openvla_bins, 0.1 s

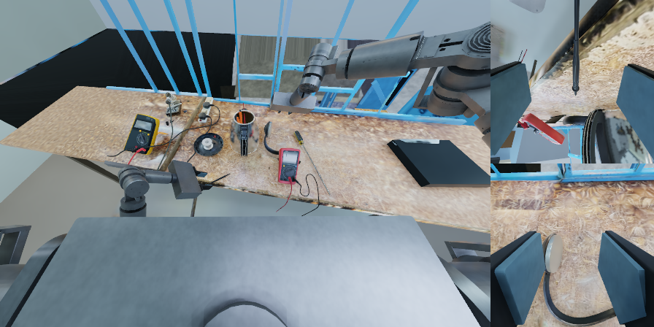R 184 -249 639, 5 -15 99, 99 13 -3, 39. L -180 80 630, 56 16 81, -46 -75 47, 62. Base. Head 0 58. Camera 625, 0 -53 -85

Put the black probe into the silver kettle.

128 128 128 128 128 128 123 130 127 130 128 128 126 87 128 128 128 128 128
